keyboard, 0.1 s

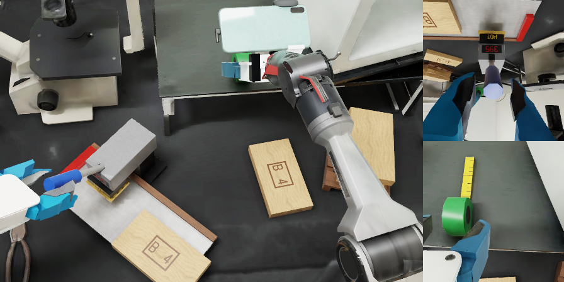R 112 719 606, -11 70 70, 99 0 16, 66. L -214 713 345, 43 67 61, -81 0 58, 40. Camera 918, 5 85 52, 100 -6 0

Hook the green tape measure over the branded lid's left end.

R> a1 f4 w7 x9 L> z2
